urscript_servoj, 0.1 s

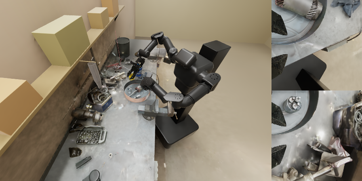R joints 110 -71 -91 -127 -90 24 -13, 405 -445 131, 67 6 -74, 15 -99 6, 43. L joints -81 6 -91 -92 24 27 -73, 273 -177 124, -47 -27 -84, -58 81 6, 44. Camera 793 544 1060, -30 -61 -74, -90 44 0
servoj([1.9212, -1.2476, -1.5819, -2.2131, -1.5681, 0.4149, -0.2243]) # right
rq_move(140) # right
servoj([-1.4201, 0.1118, -1.5844, -1.5999, 0.4242, 0.4712, -1.2780]) # left
rq_move(138) # left

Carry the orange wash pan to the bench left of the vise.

servoj([1.9220, -1.2591, -1.5811, -2.2063, -1.5718, 0.4186, -0.2289]) # right
rq_move(141) # right
servoj([-1.4215, 0.0977, -1.5920, -1.5891, 0.4227, 0.4768, -1.2829]) # left
rq_move(141) # left
